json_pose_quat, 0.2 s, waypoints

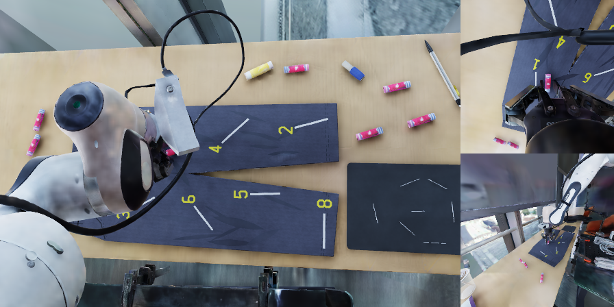R 596 96 23, 0 0 -100, -93 -37 0, 27. Camera 454 -191 850, 17 18 -97, 5 -98 -17
{"arm": {"position": [0.596, 0.096, 0.023], "rotation": [0.000, 0.828, -0.561, 0.000], "gripper": 0.027}}

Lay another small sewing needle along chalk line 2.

{"arm": {"position": [0.597, 0.085, 0.045], "rotation": [0.001, 0.804, -0.594, 0.000]}}
